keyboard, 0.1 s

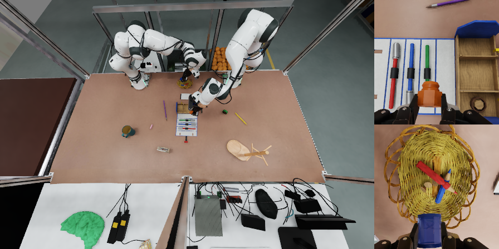R -74 946 847, -55 83 5, -4 3 -100, 32. L 31 880 427, -34 94 2, 3 -1 100, 32. Camera 1039, -2 94 33, 100 2 0

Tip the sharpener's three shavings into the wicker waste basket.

R> x32 L> x32
